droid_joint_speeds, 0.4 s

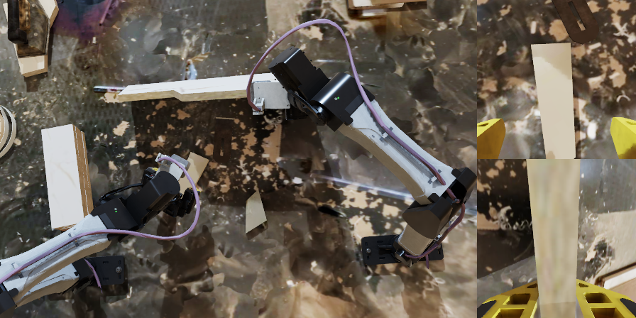R joints 42 110 111 -65 13 -54, 366 -124 234, 47 12 -87, 88 2 48, 17. L joints -57 76 40 -20 -9 -24, 196 147 93, 43 -37 -83, -53 -84 10, 78. Camera 51 10 1073, 20 -1 -98, -7 -100 0

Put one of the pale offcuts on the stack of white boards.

[-0.01, 0.03, 0.05, -0.03, -0.02, 0.00, 1.00, -0.02, 0.02, 0.00, 0.02, -0.01, -0.02, 0.18]
